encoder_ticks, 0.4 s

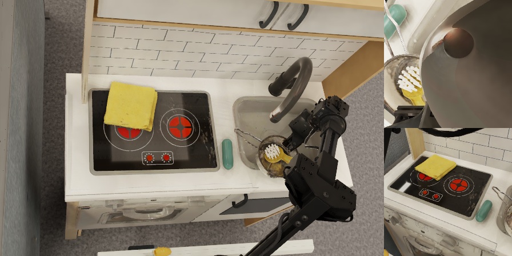R joints -38 28 -2 3 73 -82, 284 -216 125, -12 13 -98, 66 -73 -18, 6. Camera -6 249 914, 36 -27 -89, -8 -96 26
1612,2371,2030,2078,2882,1117,6

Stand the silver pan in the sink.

1599,2651,1562,2058,3064,1017,0
